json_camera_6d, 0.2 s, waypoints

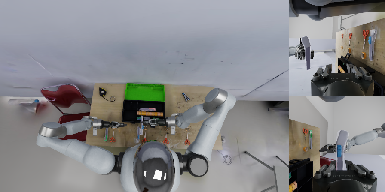R -17 199 1185, -98 7 20, -21 -34 -92, 26. L -151 234 1277, 97 9 23, -24 34 91, 43. Camera 1465, 0 -35 -94
{"right": {"position": [-0.017, 0.199, 1.185], "rotation": [-0.008, 0.938, -0.347, -0.212, -0.341, -0.916], "gripper": 0.026}, "left": {"position": [-0.151, 0.234, 1.277], "rotation": [-0.007, 0.935, -0.355, -0.245, 0.343, 0.907], "gripper": 0.043}}

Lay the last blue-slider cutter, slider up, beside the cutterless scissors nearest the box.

{"right": {"position": [-0.001, 0.208, 1.128], "rotation": [-0.010, 0.937, -0.350, -0.352, -0.331, -0.876], "gripper": 0.000}, "left": {"position": [-0.169, 0.227, 1.289], "rotation": [-0.003, 0.936, -0.353, -0.488, 0.307, 0.817], "gripper": 0.044}}
